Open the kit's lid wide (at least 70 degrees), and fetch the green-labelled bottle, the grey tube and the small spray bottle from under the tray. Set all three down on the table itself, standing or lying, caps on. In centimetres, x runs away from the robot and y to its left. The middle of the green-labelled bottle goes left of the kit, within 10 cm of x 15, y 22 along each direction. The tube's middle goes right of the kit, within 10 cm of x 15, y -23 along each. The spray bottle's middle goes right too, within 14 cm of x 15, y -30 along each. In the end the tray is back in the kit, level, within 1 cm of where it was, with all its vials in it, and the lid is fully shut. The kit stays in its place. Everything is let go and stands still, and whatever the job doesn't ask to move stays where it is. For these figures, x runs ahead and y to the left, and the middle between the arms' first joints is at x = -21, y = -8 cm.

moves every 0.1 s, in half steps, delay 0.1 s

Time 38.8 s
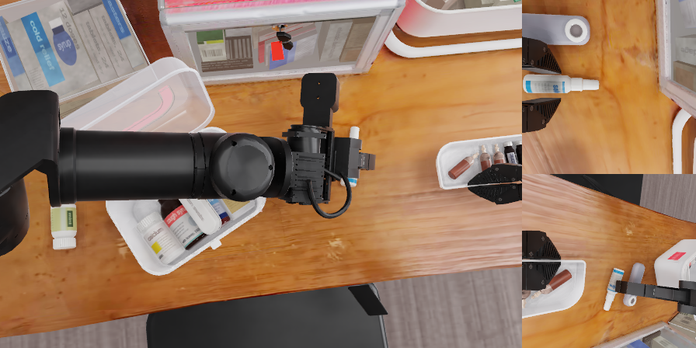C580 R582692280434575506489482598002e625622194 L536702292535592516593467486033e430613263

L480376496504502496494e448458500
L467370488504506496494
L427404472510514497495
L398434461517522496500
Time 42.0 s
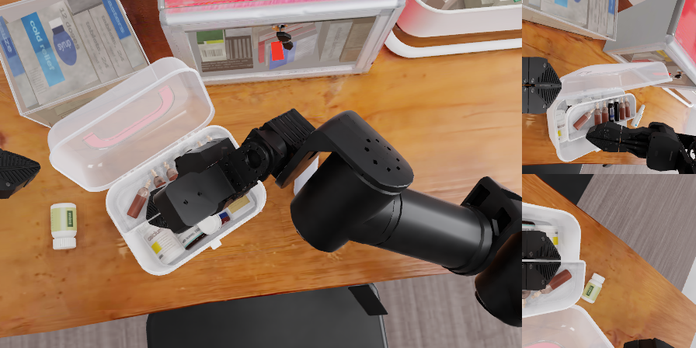C580 R458676265438574474446483582002e575648246 L422659280563574523543492410000e369594183

hold
hold
R498512504
R498522504502498500498
R498530502
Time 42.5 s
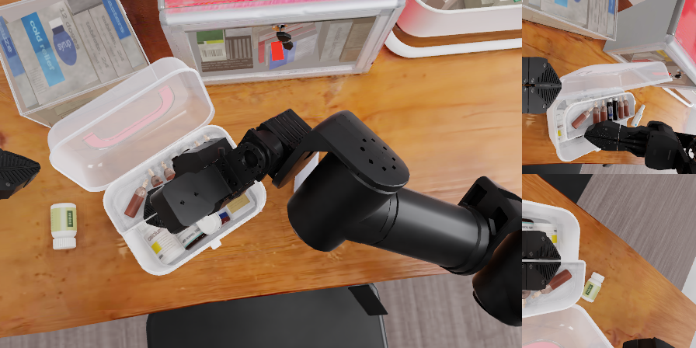C580 R457677266438574475446482582002e575648246 L422659280563574523543491410000e369594183

R500534504
R500530502
R500526500
R498518500
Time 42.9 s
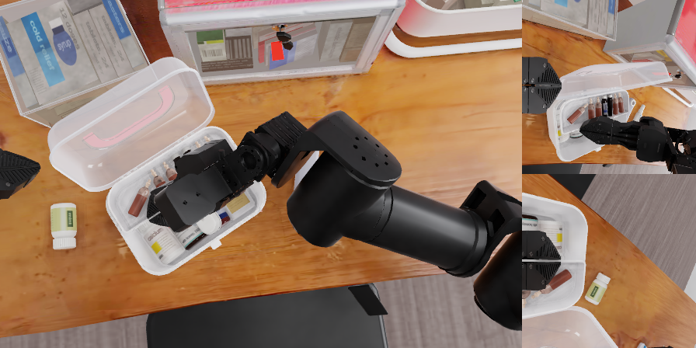C580 R457683267438574475445482582002e575649244 L422659280563574523543491410000e369594183

R498516500
R498510500500500500514
R500504498500500500510
R500502498500500500507
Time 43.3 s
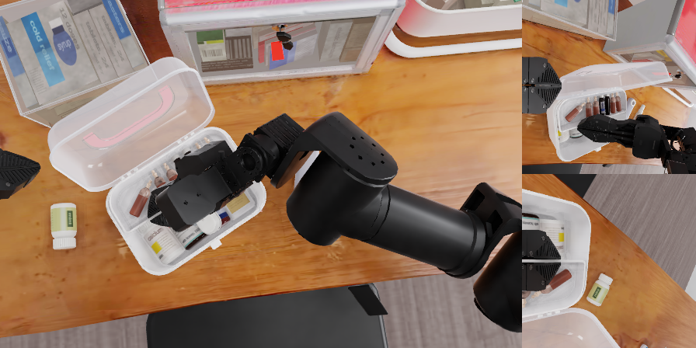C580 R457685267438574475445482582007e575649244 L422659280563574523543491410000e369594183

hold
hold
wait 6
R500482496
R503464494
